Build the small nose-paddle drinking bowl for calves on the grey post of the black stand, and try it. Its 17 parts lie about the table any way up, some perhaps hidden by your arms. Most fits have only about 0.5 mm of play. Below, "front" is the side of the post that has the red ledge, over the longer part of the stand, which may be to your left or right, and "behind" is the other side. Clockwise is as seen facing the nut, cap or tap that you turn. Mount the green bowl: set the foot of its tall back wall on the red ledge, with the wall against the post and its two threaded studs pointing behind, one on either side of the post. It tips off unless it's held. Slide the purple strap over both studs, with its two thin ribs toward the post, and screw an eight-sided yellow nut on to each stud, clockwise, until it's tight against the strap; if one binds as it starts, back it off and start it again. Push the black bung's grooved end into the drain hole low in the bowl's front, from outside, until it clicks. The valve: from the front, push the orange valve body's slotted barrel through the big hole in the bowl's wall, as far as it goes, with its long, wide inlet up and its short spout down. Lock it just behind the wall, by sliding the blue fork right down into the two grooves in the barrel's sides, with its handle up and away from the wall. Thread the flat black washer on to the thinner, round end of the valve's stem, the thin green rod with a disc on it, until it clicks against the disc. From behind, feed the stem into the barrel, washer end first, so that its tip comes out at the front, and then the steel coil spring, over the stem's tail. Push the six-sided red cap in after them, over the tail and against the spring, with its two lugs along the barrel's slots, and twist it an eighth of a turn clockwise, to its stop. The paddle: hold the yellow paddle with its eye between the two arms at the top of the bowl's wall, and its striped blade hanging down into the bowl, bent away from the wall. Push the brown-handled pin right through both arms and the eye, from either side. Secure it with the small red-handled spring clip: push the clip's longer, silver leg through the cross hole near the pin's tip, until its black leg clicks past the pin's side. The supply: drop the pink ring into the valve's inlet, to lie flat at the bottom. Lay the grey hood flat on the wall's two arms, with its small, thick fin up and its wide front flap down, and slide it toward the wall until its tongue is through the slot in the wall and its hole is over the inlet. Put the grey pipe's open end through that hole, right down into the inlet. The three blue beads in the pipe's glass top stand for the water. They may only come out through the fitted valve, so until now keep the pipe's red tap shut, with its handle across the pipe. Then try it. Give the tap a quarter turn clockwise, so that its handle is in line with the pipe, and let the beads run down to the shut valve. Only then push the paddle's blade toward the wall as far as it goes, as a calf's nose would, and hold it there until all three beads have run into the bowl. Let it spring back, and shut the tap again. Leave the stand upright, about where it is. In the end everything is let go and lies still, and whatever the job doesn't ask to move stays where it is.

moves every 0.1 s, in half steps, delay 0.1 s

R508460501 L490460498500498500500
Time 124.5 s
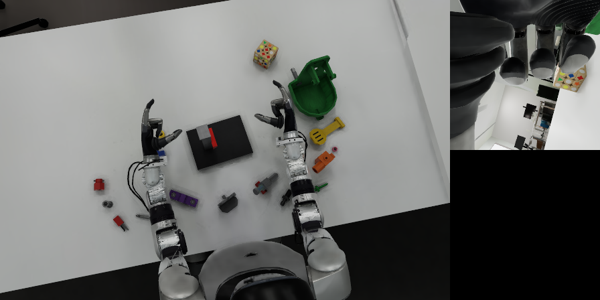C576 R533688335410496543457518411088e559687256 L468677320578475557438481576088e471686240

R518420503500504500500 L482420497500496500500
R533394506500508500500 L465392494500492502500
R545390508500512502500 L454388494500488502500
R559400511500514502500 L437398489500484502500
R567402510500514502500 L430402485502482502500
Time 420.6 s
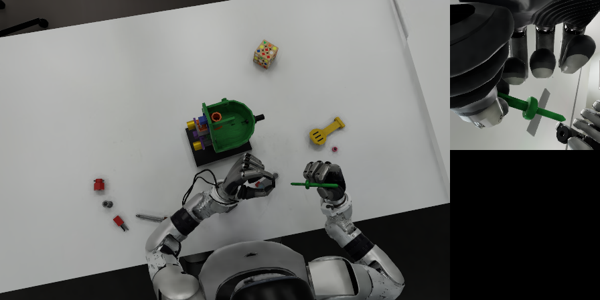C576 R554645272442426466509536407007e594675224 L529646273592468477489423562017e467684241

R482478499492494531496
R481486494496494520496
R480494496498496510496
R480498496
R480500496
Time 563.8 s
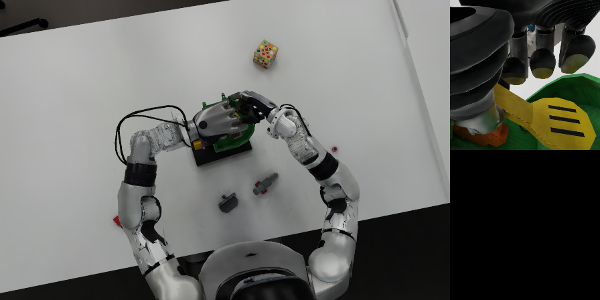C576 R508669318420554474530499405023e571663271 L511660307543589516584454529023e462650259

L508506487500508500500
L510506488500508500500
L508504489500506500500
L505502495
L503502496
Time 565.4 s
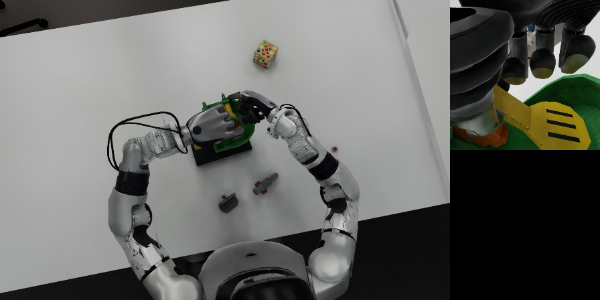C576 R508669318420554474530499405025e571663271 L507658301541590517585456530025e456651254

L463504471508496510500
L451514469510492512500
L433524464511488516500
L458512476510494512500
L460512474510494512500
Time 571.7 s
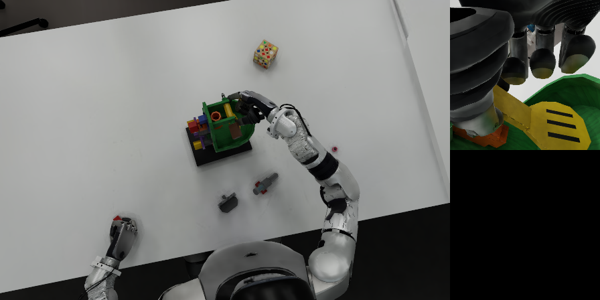C576 R508669318420554474530499405026e571663271 L431713253447563557574502567025e451662188

L498510502501498496495e487494514
L497508504e485490518
L497504504
L498504502
hold
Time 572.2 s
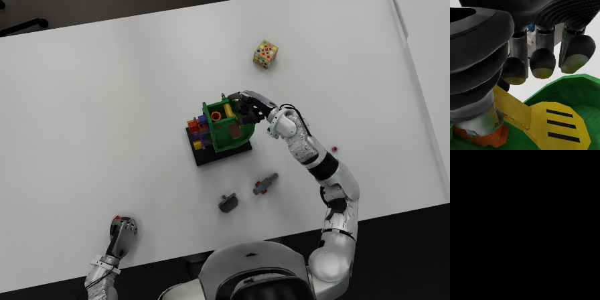C576 R508669318420554474530499405026e571663271 L431715253447563557574501567023e449662191

hold
hold
hold
hold
hold
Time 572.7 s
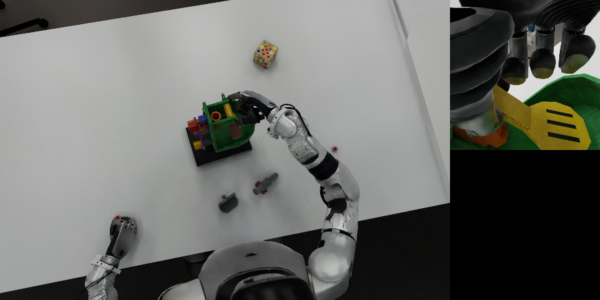C576 R508669318420554474530499405026e571663271 L430715254447563557574500568023e449662191

hold
hold
L500500500500500500486
L500500500500500500486
L500498500500500502494
L500498500500500502494
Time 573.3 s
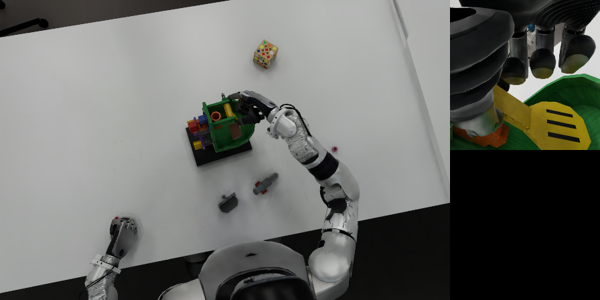C576 R508669318420554474530499405026e571663271 L430715254447563556573501568016e449662191

L500498500502502500494
L500482502
L500466500
L502440502
L501422506e485420503
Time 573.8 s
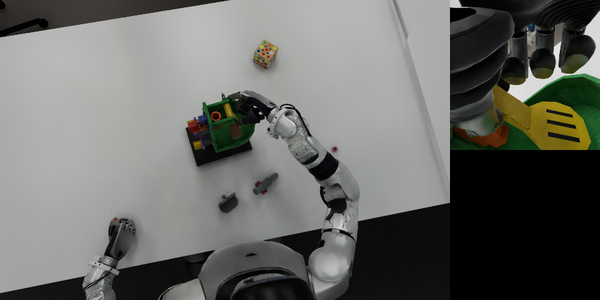C576 R508669318420554474530499405026e571663271 L430712253447564556574502567015e448659191

L502442511e486440508
L501466516508498499490
L498486512508496499490
L499494504
L499494504
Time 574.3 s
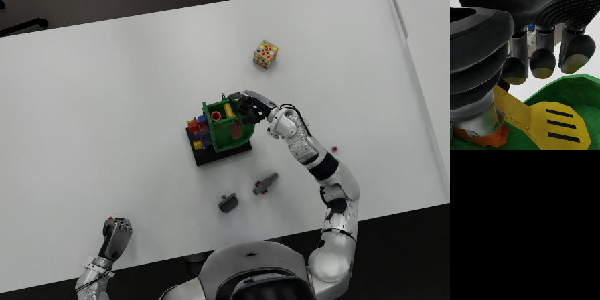C576 R508669318420554474530499405026e571663271 L430704253447563557574501568015e446650191

L499496504
hold
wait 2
R512500502 L516492503499506486490
R521498506 L531486508499512471490
R529496509 L543482510499516459490
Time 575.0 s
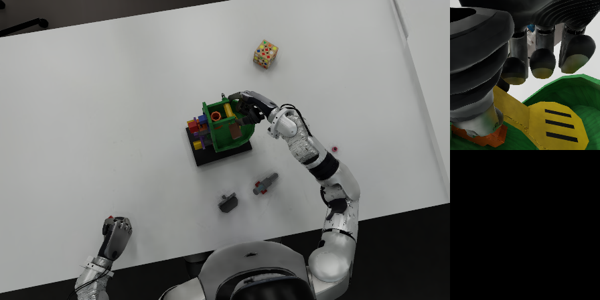C576 R509669318420555474530499405026e572663271 L431703254450565558575498566015e446649191

R532494512 L545480510500516457490
R542496493491498506500 L548478507500516455490
R552494473483494513500 L550476505500516455490
R552488450476488522500 L550474505500516457490
R546480437473482528500 L550472505500516457490
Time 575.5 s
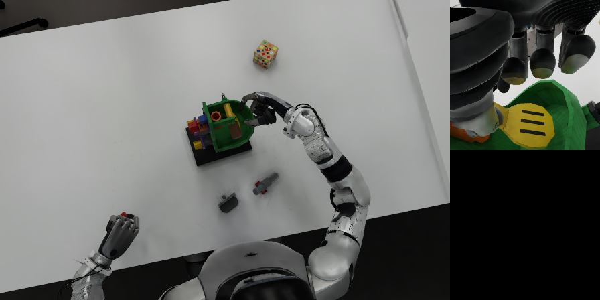C576 R519670316419550470531494405026e578664268 L441698256480576562578474557015e445646194

R529480454482486521500 L534480502499512471490
R526478458482486523500 L534480502499512469490
R531478455477486524500 L540476503500514465490
R538480450468484529500 L548472503499516459490
R531476451468482531500 L551472501498516457490
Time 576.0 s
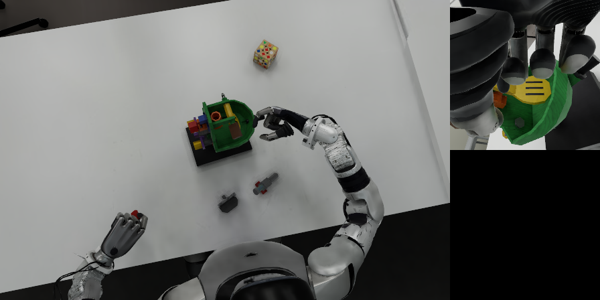C576 R527668306416530454542482411026e585666261 L450693257506577563574455549015e444644196

R524476458468482531496 L555470502498516455490
R521478463468484531500 L555468502498516455490
R512480466466484530500 L555468502498516455490
R506484467466484528500 L555466502498518455490
R495486469466484528500 L555466502498518455490
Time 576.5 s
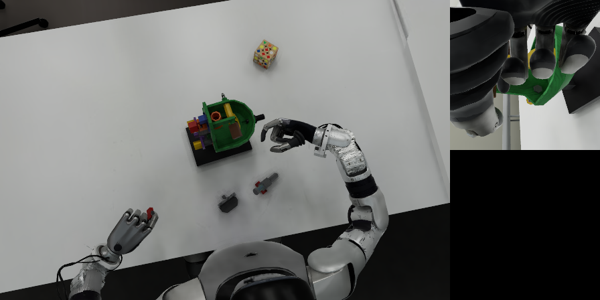C576 R531664297419500441557473422026e588668257 L461685258537570561562433541015e443645199

R487490469464484530500 L555468502496518455490e498532502
R473492469464484530500 L554468504496518455490e500540500
R465496469464484530500 L556468504496518457490
R451500465464482528500 L556468506496518457490
R440506463462482528500 L555468508496518457490
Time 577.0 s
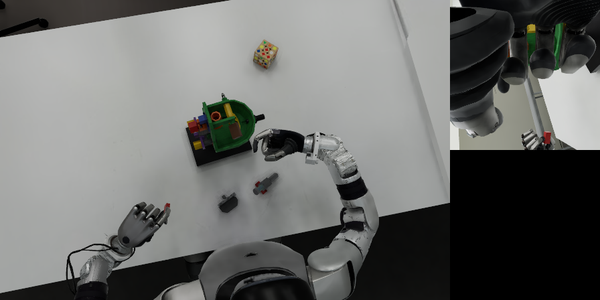C576 R525663290430469436571470437026e584673256 L473677260564554554542416533015e442652201

R432508461465482524500 L551470509495518459490
R428510461469484523500 L547472509495516460490
R439510467474486518500 L539478507495514469490
R439514467477488516500 L535478508497512471490
R435516466477488514500 L535478510497512473490
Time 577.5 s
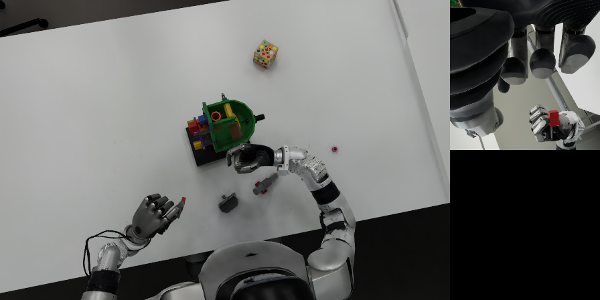C576 R511664283444444439582472451026e575682255 L482671263581535547522407531015e442660205

R431516465477488516500 L535476510499512471490
R450514475484492509500 L527482507500510480490
R474512485491494503500 L531480510498512477490
R491508492 L534478512498514475490
R497504493 L536474515499514471490
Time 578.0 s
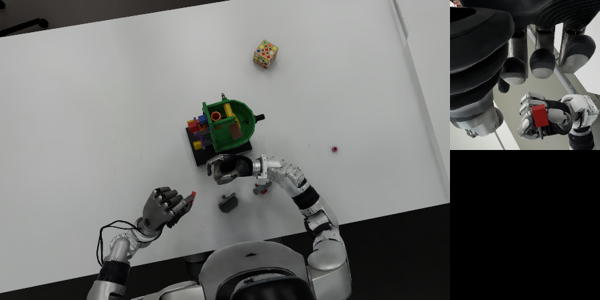C576 R500666279452434443587473458026e567686254 L488667266589520541507405530015e444666208

R497502491 L523484506499510482490
R497502491 L517488507499508486490
R497502491 L517488507501508486490
R497500493 L519486509501508486490
R499500496 L517488507500508488490
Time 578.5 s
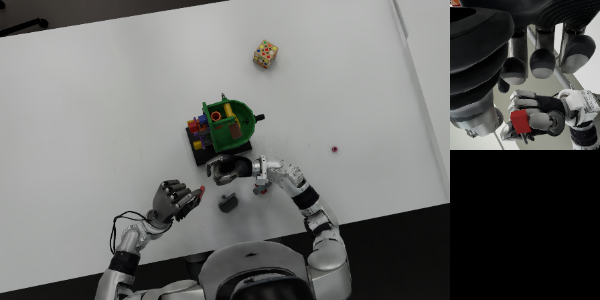C576 R500667278452434442587473459026e567686254 L493664269593508536496405531015e445671213

L517488505500508488490
L517488505502508488490
L517486505502506488490
L511488504502506490490
L508492501501504494490
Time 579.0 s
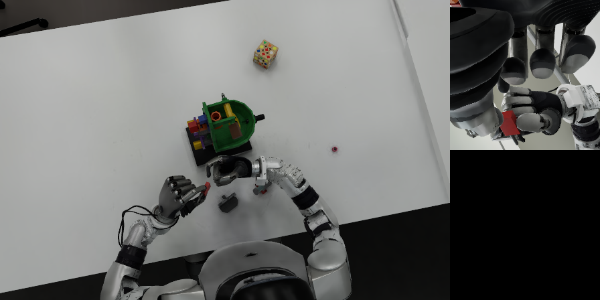C576 R500667278453433442587473459026e567686254 L495662271594501534490405531015e447674216

L506494499
L507494497
L505494497
L505494497
L505494497
L503494496
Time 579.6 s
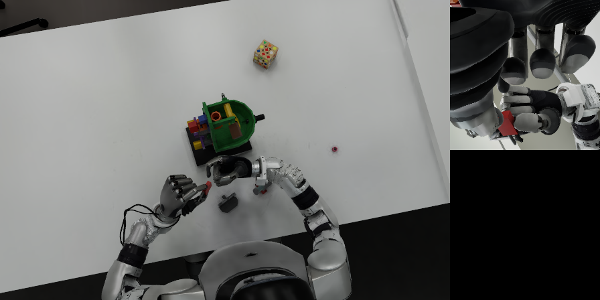C576 R500667278453433443587473460026e567686254 L496662271594500533489406531015e447675217

L502496498
hold
hold
hold
hold
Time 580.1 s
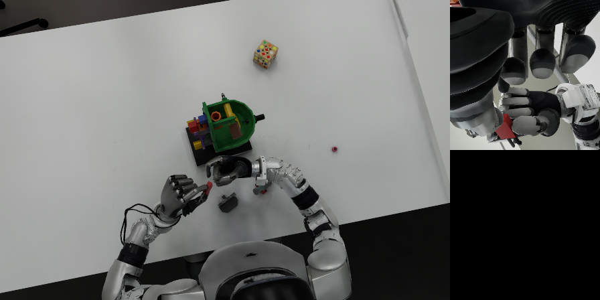C576 R500667278453433443587473460026e567687254 L496661271595499532489405531015e447675217

R494490491495500503500
R485480481493500507500
R482476478491502506500
R483476481493502505500
R488480486
R492482488
